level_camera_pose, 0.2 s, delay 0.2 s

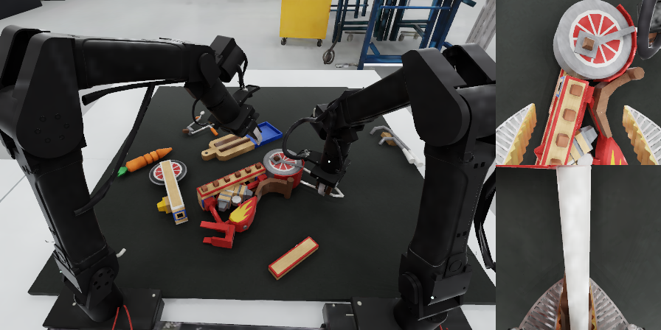R 203 532 511, -1 100 6, 62 -5 78, 13. L -6 376 541, 45 86 25, 72 -18 -67, 60. Camera 566, -1 66 76, 100 1 0
R551633378499600506562495578013 L499594385545586525572482433060

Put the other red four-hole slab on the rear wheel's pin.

R551632379499600508563494578000 L501598377541589519571482432060
